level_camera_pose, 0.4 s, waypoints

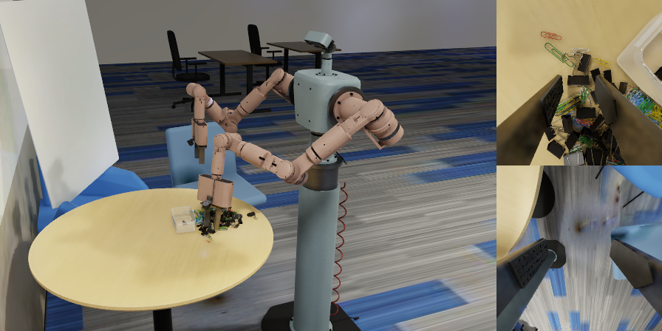R -237 746 2148, -4 100 0, -32 -1 95, 82. L -142 825 1601, -12 98 -17, -82 0 58, 42. Camera 856, 0 34 94, 100 0 0
R441686787496600500468499595082 L465706650488598483418500558042

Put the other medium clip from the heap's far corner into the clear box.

L464709649488598483419500558042
